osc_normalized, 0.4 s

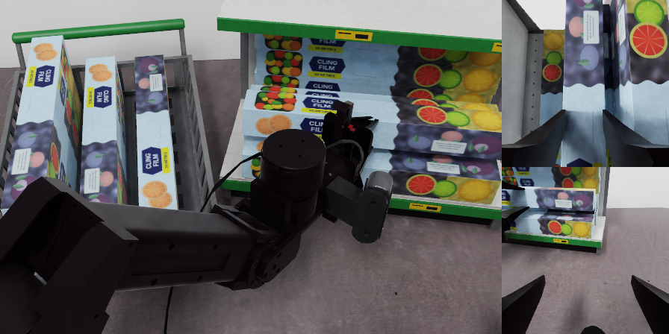R 240 -314 111, 97 -4 -26, -4 -100 -1, 92. L 479 -171 142, 72 -69 -5, -5 2 -100, 37. Camera -48 18 617, 71 -6 -70, -8 -100 0

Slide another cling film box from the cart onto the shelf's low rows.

[0.000, 0.000, 0.000, 0.000, 0.000, 0.000, -1.00, 0.043, -0.009, 0.010, 0.055, 0.252, 0.002, 1.00]
